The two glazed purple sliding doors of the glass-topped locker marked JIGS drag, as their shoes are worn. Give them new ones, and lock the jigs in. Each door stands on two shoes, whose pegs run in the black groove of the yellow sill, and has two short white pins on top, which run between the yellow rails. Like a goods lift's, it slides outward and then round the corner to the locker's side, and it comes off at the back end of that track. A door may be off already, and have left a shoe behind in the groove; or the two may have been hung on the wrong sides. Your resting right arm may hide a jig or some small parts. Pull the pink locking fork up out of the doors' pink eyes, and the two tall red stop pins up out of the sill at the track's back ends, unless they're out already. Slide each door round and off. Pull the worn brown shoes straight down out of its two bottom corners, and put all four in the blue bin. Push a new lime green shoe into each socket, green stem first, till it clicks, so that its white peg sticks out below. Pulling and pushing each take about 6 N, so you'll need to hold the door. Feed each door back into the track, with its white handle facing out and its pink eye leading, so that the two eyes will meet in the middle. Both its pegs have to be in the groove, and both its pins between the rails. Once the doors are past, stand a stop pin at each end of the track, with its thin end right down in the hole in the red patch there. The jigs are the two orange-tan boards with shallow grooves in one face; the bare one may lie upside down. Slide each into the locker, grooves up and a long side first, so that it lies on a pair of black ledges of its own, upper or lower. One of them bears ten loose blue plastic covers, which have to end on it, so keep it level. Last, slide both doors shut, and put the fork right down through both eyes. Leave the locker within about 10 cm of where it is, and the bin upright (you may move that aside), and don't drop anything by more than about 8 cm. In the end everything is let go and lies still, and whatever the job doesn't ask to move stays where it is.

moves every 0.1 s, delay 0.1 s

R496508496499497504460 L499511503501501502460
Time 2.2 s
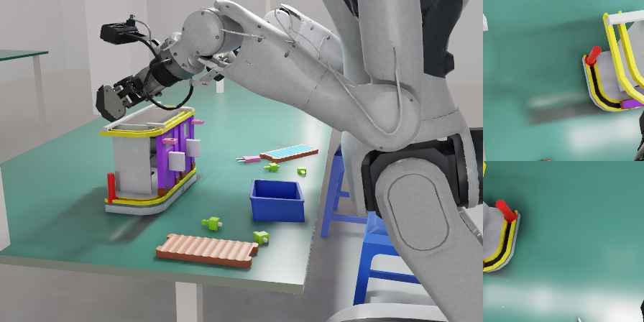C516 R473555619420559510510497599121e596550599 L442550504426558534541498591121e560546461

R492517492498494507460 L498523505502503504460
R489535487497490510460 L499544509504505506460
R484543484497486514460 L498555512505506508460
R485553482496485515460 L500565514506507509460
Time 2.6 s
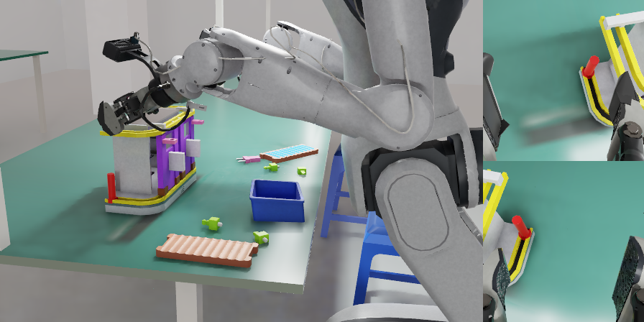C516 R467564613409542495495500600065e598550599 L440563508422546542547498588064e563546460

R484554481496485516465 L498563517507509511467
R483554480496484515481 L497561518508510512483
R481551481496484515492 L495556519508510513494
R482546485497486514500 L494546520508510514500
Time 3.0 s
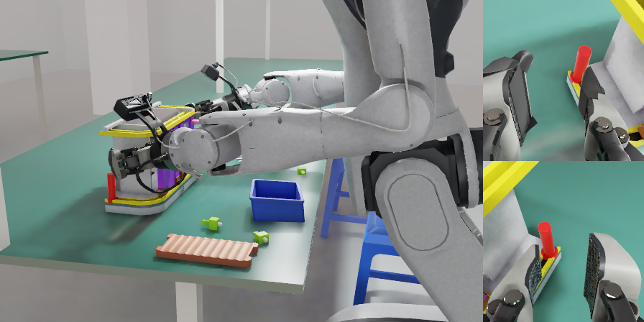C516 R460582604406516471471501596031e592549604 L438585516422523557559498581031e558546459

R483543486497487513500 L493538522509511515500
R486531490498491509500 L493524518507509512500
R489522495499494505500 L493513513504506508500
R493509497499497503500 L495503507502503505500
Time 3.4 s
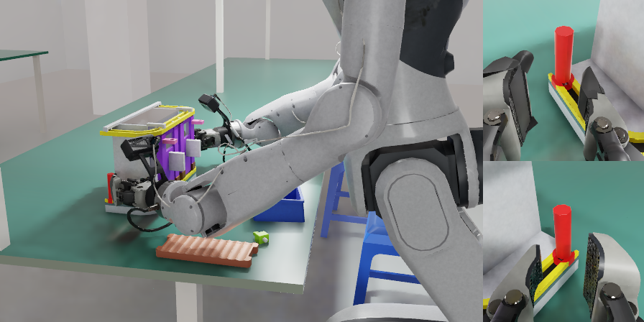C516 R455595599409500458458499591031e576548609 L436595523427502568568501573031e543546461

R497504499 L498502503
hold
hold
hold
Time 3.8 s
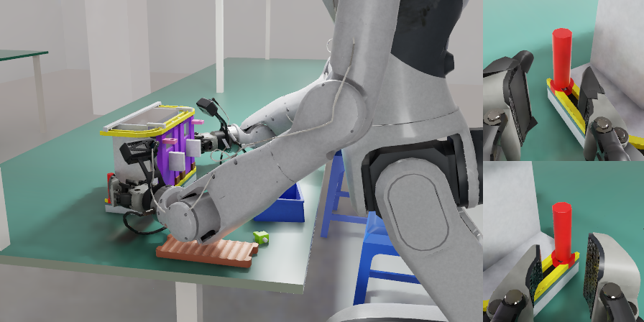C516 R454596599410500457457499590031e570547609 L435596523427501569569502573031e539545463

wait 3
R494500496 L495499506
R489500493 L492499511
R487500492 L491497512
R491500495 L494499508
R493500497 L495500505
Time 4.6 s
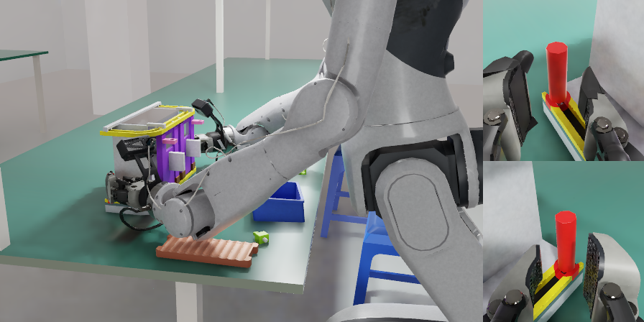C516 R450596597410500457457499590031e567546608 L432595527427501569569502573031e536545466

R493500498 L495501505
R492499497 L494500505
R493499497 L494499505
R493500497 L495499505
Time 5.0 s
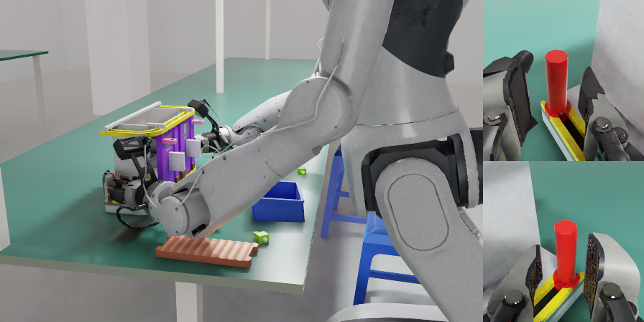C516 R448596596410500457457499590031e564546607 L430595529427502569569502573031e534544467

R494500498 L495500505
R496499499500499500469 L497500503500500500469
R498500500500499501469 L499500501500500500469
R499500500500500500482 L500500500500500500482
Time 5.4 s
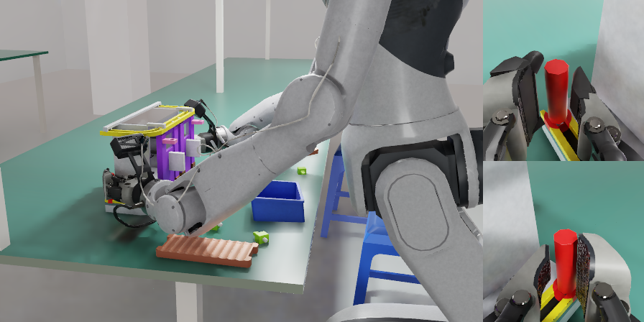C516 R446596595410499456456499590015e562545607 L429595530427501569569502573015e532544469

R500501499500500500486 L500500500500500500486
R501500499500500500486 L500500500500500500486
R500501499500500500486 L500500500500500500486
hold
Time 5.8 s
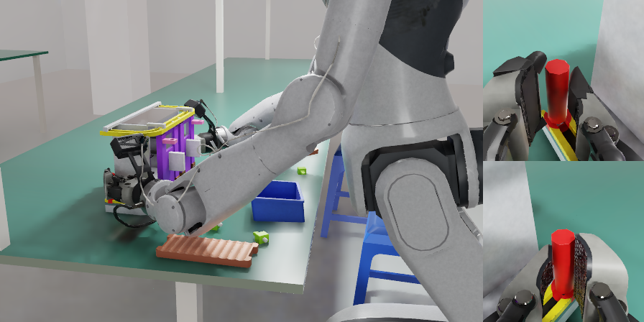C516 R446596595410500457457499590015e561545607 L429595530427501569569502573015e532544469

hold
hold
hold
R500494500 L500494500
R500488500 L500488500
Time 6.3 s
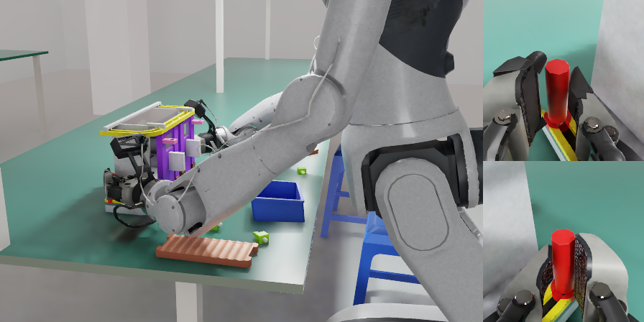C516 R446596595410501457457499590015e563545607 L429594531427502569569502573015e533544468

R501480500 L501482498
R501477501 L501480498
R513483506 L511486488
R525491513 L521494478
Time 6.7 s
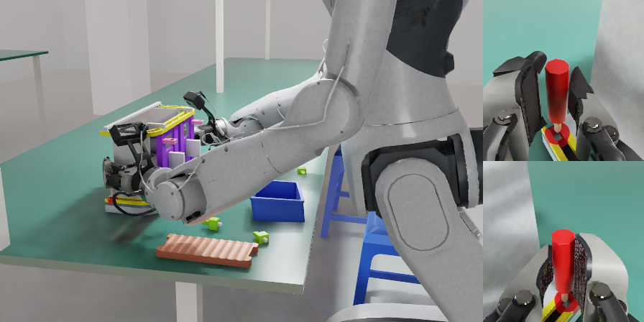C516 R447588594410499456456499590015e571547608 L430587530428501569569502572015e539545463

R536497521503496491490 L523497467503507488490
R540495523506491482490 L520493462505514478490
R534488527510489479490 L511486457503514474490
R529490526512488477490 L509488460501514470490
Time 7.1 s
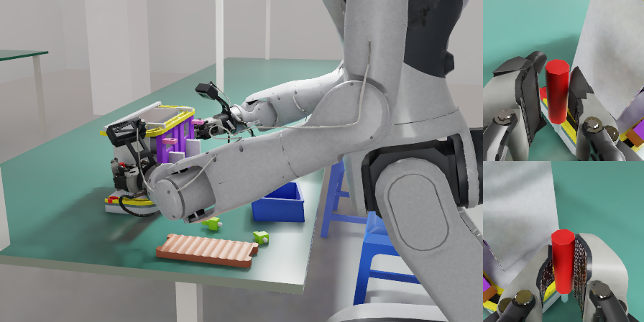C516 R462589601419524446446506584015e583546616 L439586517442516580577477560015e545544452

R522490527512488477490e502478545 L509489462498513468490e483483459
R518492528513487477490e491470554 L510490462495512466490e473475451
R512496530516487476490 L514497466489507464490e477473454
R505495531516489475490 L516501470484503463490e481476464
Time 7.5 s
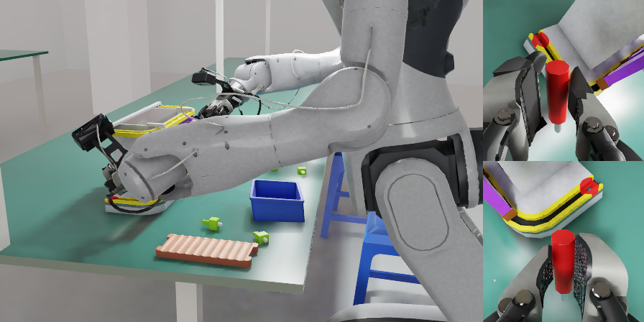C516 R471588610445559441435514574015e581538629 L442585503465543583565447555015e540538440

R498496526517494475490 L513501481481497469490
R494498523519497477490e455473517 L504500489479492475490
R501506517521496480490e464477511 L501500496478493479490
R509514520525494482490 L497501498476495482490
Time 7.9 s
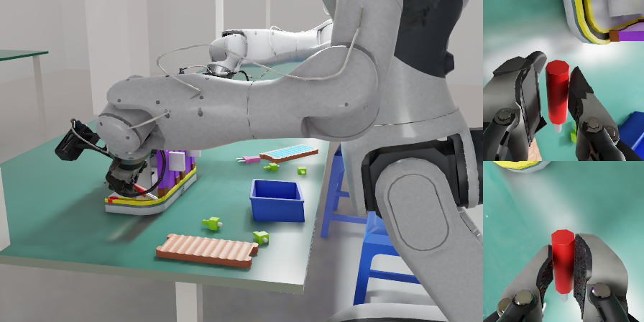C516 R472590618476587458435518574014e567530636 L445588496484577562534446577015e531532434

R515522520526493485490 L497508501474494484490
R516525517526492487490 L497514503473493486490
R515528514521494491490e488493500 L500522508473490488490e461489523
R511528509516496495490e492493502 L500525511473488490490e462488528
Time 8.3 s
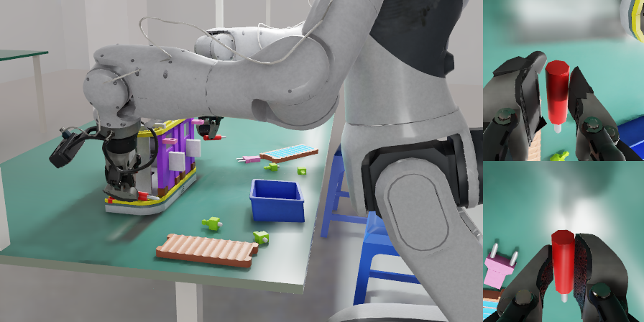C516 R479601625497599490430505571014e559527636 L445595496498597526511475596015e518529442

R508525511510498497490 L502528509477491494490
R503523504503499499490 L501528510483493498490
R500519501 L502527506491495499490
R501517500 L501524504497499500490
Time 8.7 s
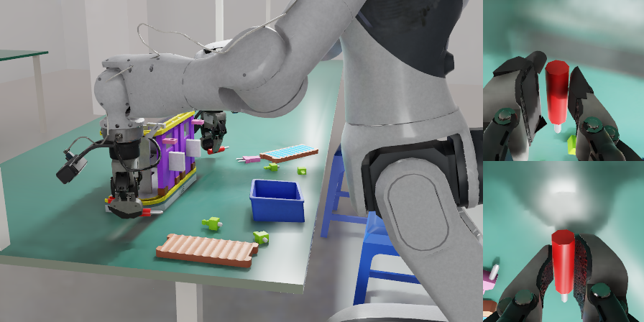C516 R481611627499600500428499570014e557526635 L445606499501600501499499600015e509528452

R501510500499501499516 L500521500e497499505
R501503500499501499516e497495503 L502518500e496498503
R500500500500500500513e498494505 L501509498500500499516
R499499504 L500503499500500499516
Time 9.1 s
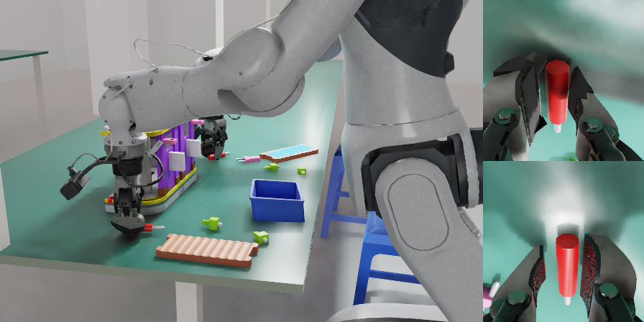C516 R481613627500600499428501570028e556526634 L446613499502600499499501600016e508528455

R499499503 L500500501500500500513
R499499502
hold
hold
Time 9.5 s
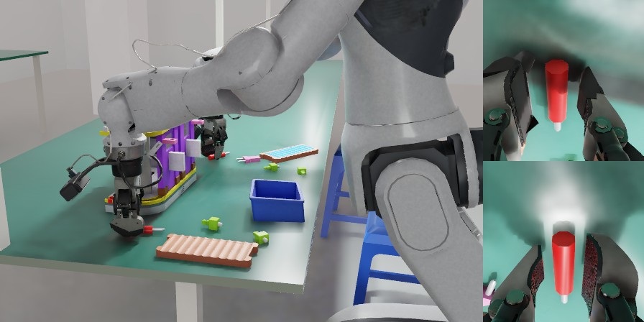C516 R481613627500600500428500570028e556526635 L445613499501600500499500600029e508528454

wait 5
R500489501 L499489499
R500477501 L499478499
R505466492499503505505 L500467496502503507505
R511461482497506510505 L502461493503505513505
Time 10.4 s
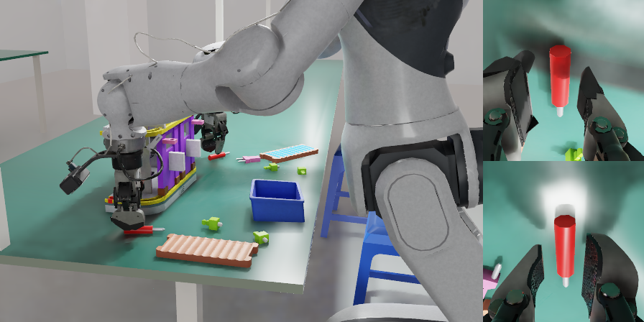C516 R481605626497600499431499572030e561524639 L445605499498600501500499600031e511527448

R523474466494508516500 L510472495505508521500
R529486455492511520500e558491523 L515483503507511528500e546504453
R530492446489513522500e556492516 L527490515507512528500e552507463
R524491446489514524500 L531490525507512527500
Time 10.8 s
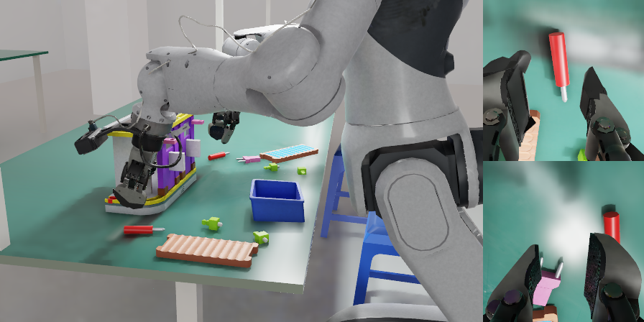C516 R488596609467594491447490584032e578523645 L449595500462592511515494599034e524528433

R516490444489515525500 L533489536507512528500
R512490442488515525500 L534490540507512527500
R505490441487515526500 L538492550507512525500e545517509
R501492441487515525500 L537492555506511525500e542521519
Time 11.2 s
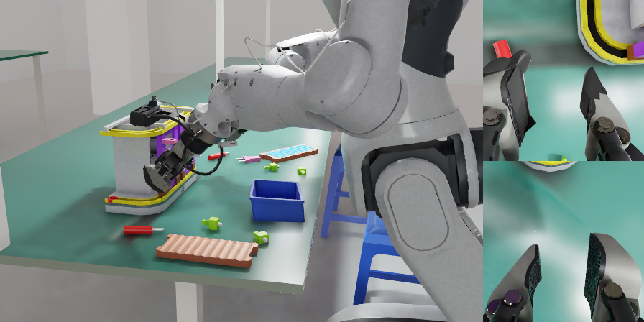C516 R489590589430571491474487596032e593527641 L460588516430566528534496594034e542532430

R491493446487514523500 L535495556506509520500
R482494452488513521500 L530498551504508515500
R482496467491510515500e508533450 L520498538503505510500
R486498475493507510500e507523458 L514499526502503506500e515510518
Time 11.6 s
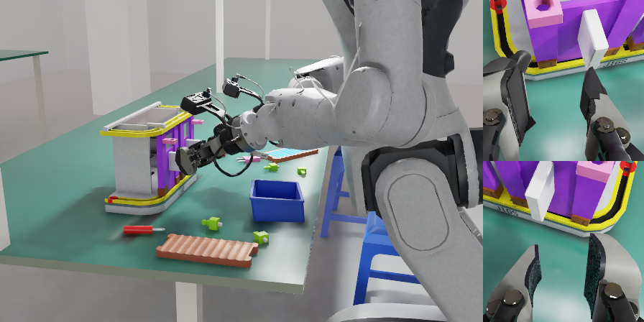C516 R483586572410544496494496600032e597539627 L471585536420544541545500589034e552539437

R492499490496505505500 L506500512501501503500e512506511
R498501495 L502502503
L499501499
hold
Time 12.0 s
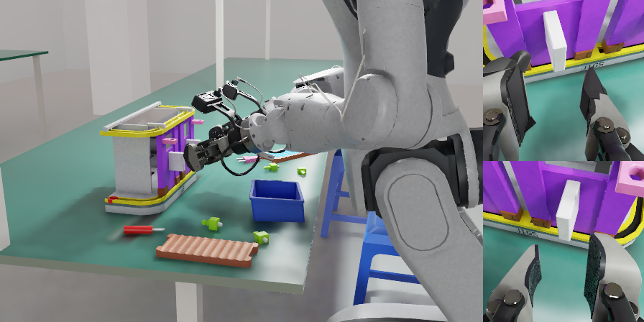C516 R481586569409540498498500600032e598544619 L473585539419542542546501589034e554541441

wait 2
R493502501 L492504504
R485506501 L485508508
R478508501 L480508510
R474509500 L480507510
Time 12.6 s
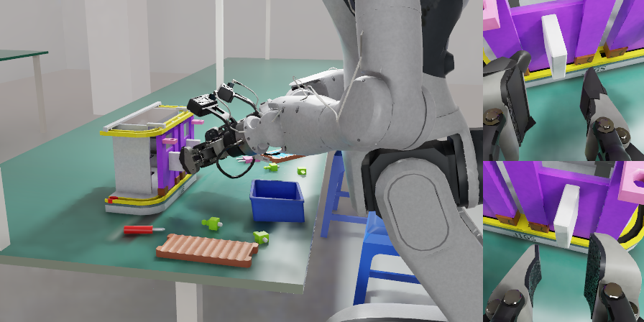C516 R475589569409541499498499600032e595544618 L468589542419542542546500589034e552542444

R483505510500498500488 L485504503500500501488
R493501521500496500488 L491501497500500501488
R498500527501493500490e508489520 L493501487500502500491
R498499526501490500500e507488522 L491500479500504500500
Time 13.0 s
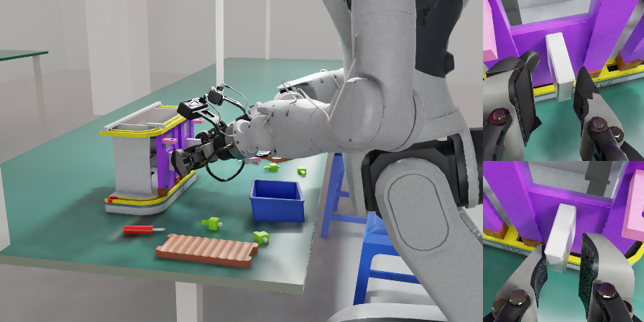C516 R472590574409541492491500600021e593543621 L465589541420542544548500588023e550542444

R497499524501489500500 L487500474499507501500
R496499523501489500500 L486500476499510501500e494487475
R494499521501488501500 L485500479499512501500e491487477
R492500520502488501500 L484499481499513500500
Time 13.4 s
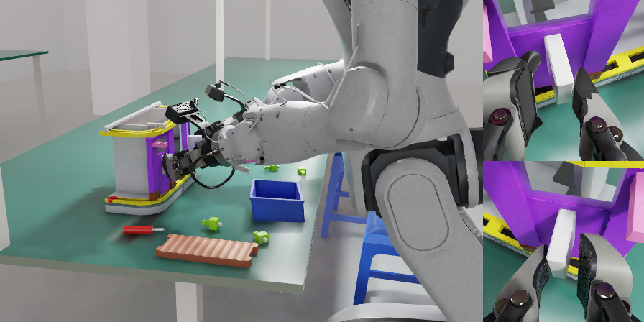C516 R471590581412540475473501596020e594539629 L461590533427541555560500580022e547537436

R491500519502487500500 L483499484499514500500
R491499517501487500500 L481498486499514501500
R490499518501487500500 L481499488499514502500
R490500517501487500500 L481499488499515502500
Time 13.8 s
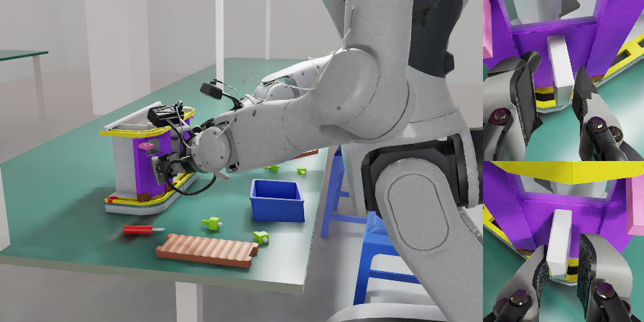C516 R469590586419541458454501589020e589534635 L456590529441542569576500565022e540532430

R490499518501487501500 L481499488499515501500
R491500517501487501500 L481499488499514501500
R490500517501487500500 L481499489500515501500
R488500516501488500500 L481500490499515501500
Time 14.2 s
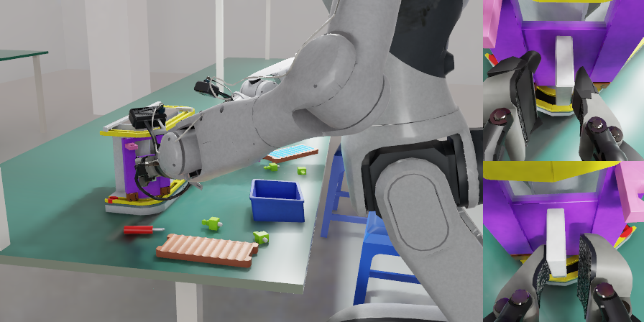C516 R466590591429541442437500578020e582532638 L450589526459541582589499545022e530528429

R485499515501489500504 L477500490499514501500
R484499513501488500500 L477499492499513501500
R485498511500491501500 L478499495499510501500
R485498510500494501500 L480499497499508501500
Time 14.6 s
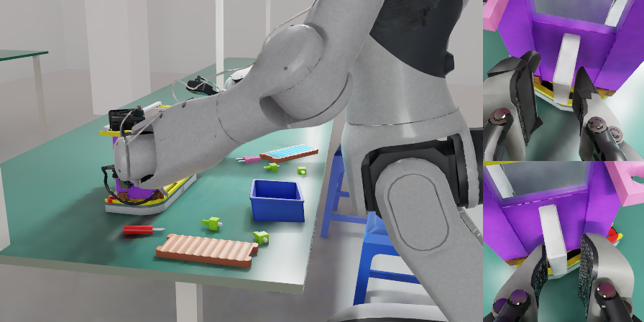C516 R461590596439541432425500567023e572530638 L443590522476541588596500527022e520526434

R492499504500497500500 L488499499500504501500
R495499501 L494499500
hold
hold
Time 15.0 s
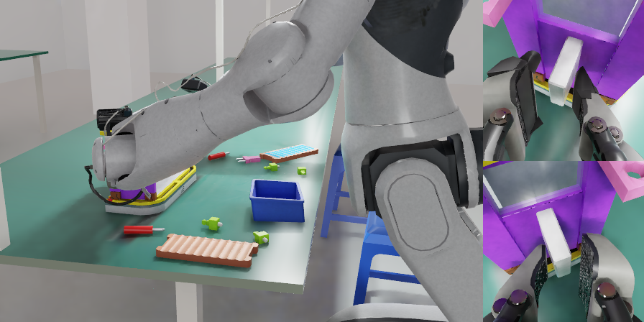C516 R459590598441540430424500565023e568530637 L440589522478541589597500524022e516526437

hold
hold
R507495508500500500510 L502496490499500500512
R515490517500500500510 L504491481499500500512
R518489522501500500507 L510491470497497497540
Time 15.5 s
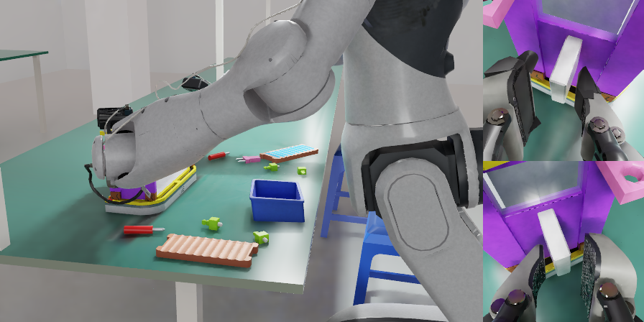C516 R461588600441540430424500565031e570528639 L441588519478542588597501523032e518524433

R517490521 L515493466495494495540
R510493512e507487513 L525502467489487489540
R504498505e501490509 L533510471483481483539
R502500500 L543512475482481480527e522472467
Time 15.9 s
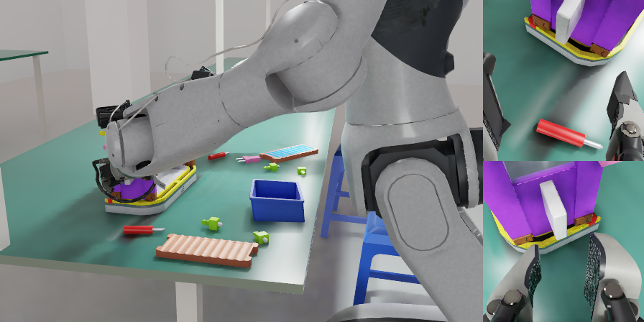C516 R466586605441541431424499565032e574525643 L448589505469559575590492543089e525517420

L543511474482480480513
L543512474481480479500
L543512475481480479500
L540510476481480480500
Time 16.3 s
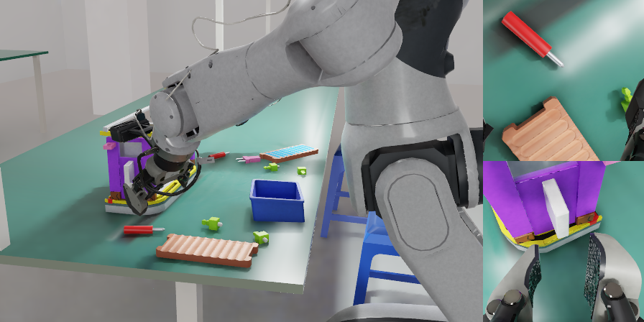C516 R466585605441541430424499565032e574524644 L463595493472586543567485573102e531509412

Re496493505 L539510476482480481500
Re496492505 L539510476482479481500
L538510477482479480500
L530516483485483484500
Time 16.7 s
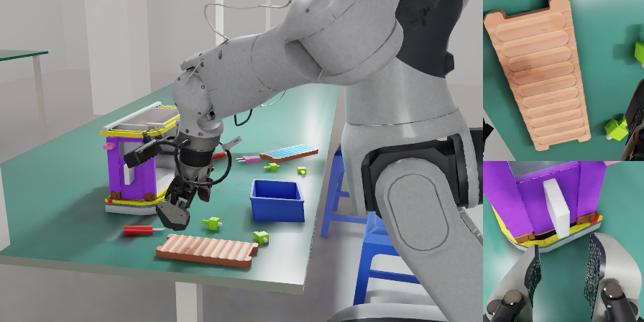C516 R466585605441541431424499564032e573522645 L479600481491599510536494593102e530511414

L522522487488487488500
L513525493494493493500
L504523499e505515509
Re497494504 L501513499e505510505
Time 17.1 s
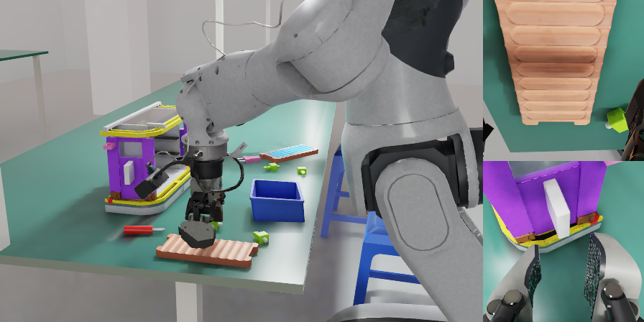C516 R466585605441541430424499565032e573522645 L485609477501600499525501597102e529516418

Re497495503 L502505500
hold
hold
hold
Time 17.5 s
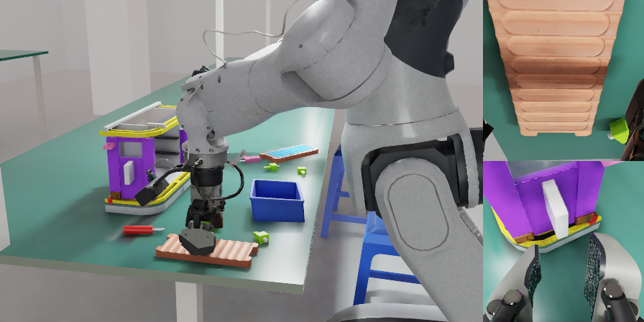C516 R466585605441541430424499564032e572521646 L485610477501600499525501597102e530518418

hold
hold
hold
hold
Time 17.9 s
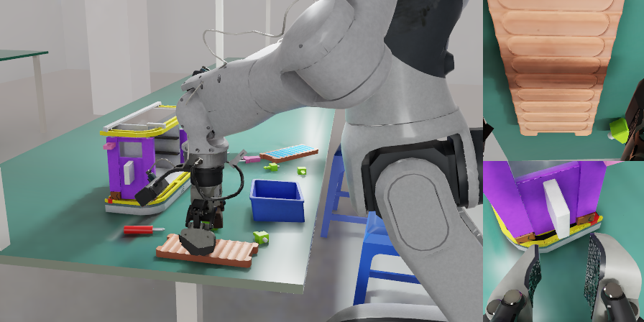C516 R466585605441541430424499564032e572521646 L485610477501600499525501597102e530518419

L501503500
L501506499
L501508499
L501508499
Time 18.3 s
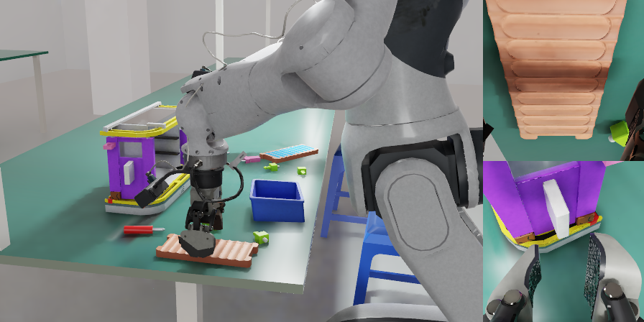C516 R466585605441541430424499564032e572521646 L485612477501600499525501597102e530518419

L501508500
L501506500500501500500
L502503500500501500460
L501501500500500500460
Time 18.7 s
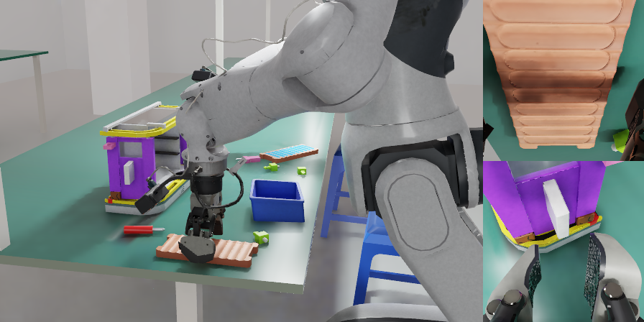C516 R466585605441541430424499564032e572521646 L485614477501600499525500597091e530519420

L501501500500500500460
L501500500500500500460
L501500500500500500460
L501501500500500500460
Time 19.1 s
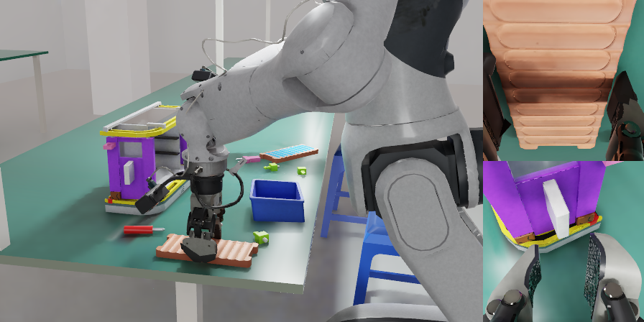C516 R466585605441541430424499564032e573521646 L485614477501600499525501597075e530519419

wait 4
R507498493495500499500 L501489500
R515495487491500497500 L501477500
R525495474485500495500 L498466512502507505490
R530493465481500494500 L495461525504513511490
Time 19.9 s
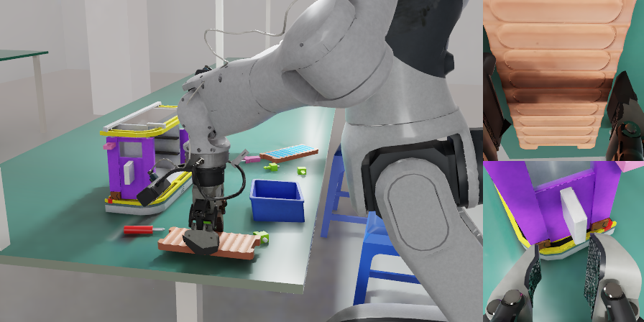C516 R470583600441533426424510565032e575521646 L485606479499600500529501596075e530516418

R532496452479500493500 L495465543506522519490
R531498446479501492500 L495472553507528524490
R529499441479502492500 L499475559508530524490
R527498439479503492500 L499476559509529524490
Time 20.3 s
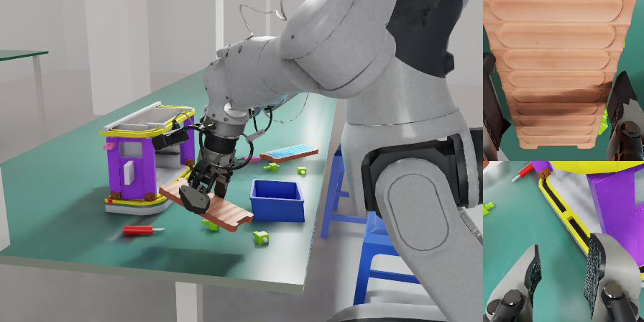C516 R481581581441516420428536560032e581525644 L483594498470594515560507580075e529515416

R525497438479503491500 L498477555509528522490
R524497437479503490500 L499478550507526520490e503509506
R519499436480504491500 L498483537505519516490e503509505
R517501435481504492500 L501489526504512510490
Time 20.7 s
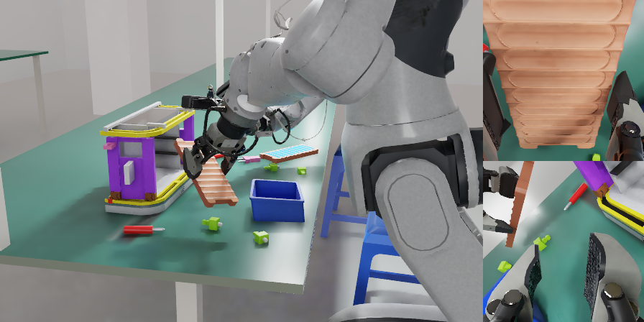C516 R489580557437501422438560550032e585533637 L482585518454580538581521555075e530517418

R512502440484503492500 L500495512502506505490
R508504446487502493500 L499498505
R504503461491502495500 L498499501
R504503472493502497500 L499498501
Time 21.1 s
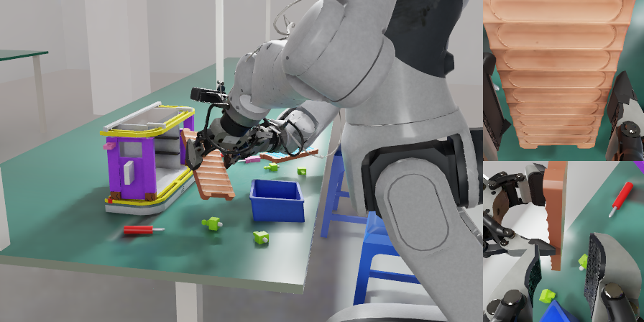C516 R492581537434492425446574540032e585540627 L482584521453578541583523551075e530518418

R502502487497501498500 L499498501
R502502494 L498498501
Re504502497 L499498501
Re504502497
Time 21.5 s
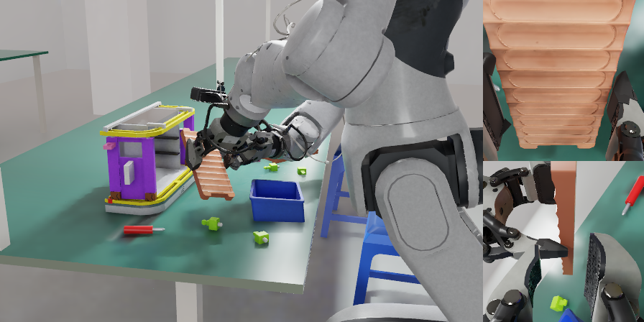C516 R493581534433492426448576539032e585543623 L482584521452577542583524551075e530518418

hold
hold
hold
R494498494
R489497490499500501500
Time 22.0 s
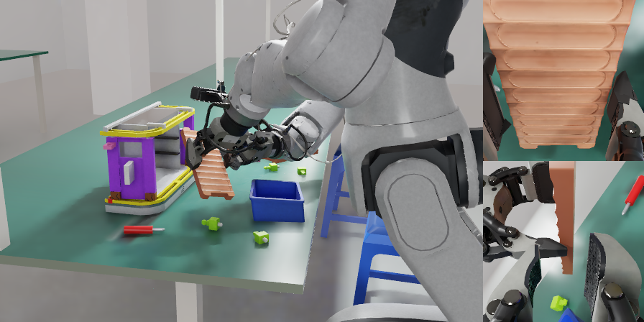C516 R492581533433492426448576539032e585543622 L482584521452577542583524551075e530518418

R487497490
R490499494
R492499495
R493500496
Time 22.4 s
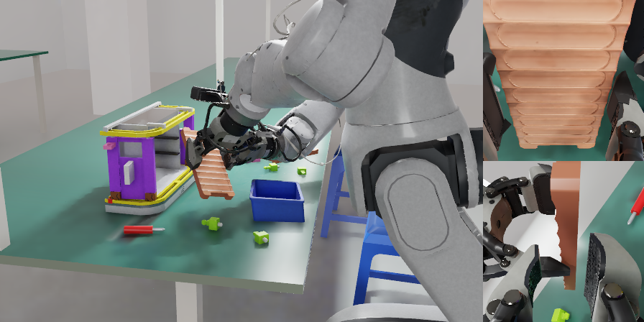C516 R488580529433490426447576538032e583545619 L482584521452577542583524551075e530518418

R493499496
R493500496
R493500496
R494500496
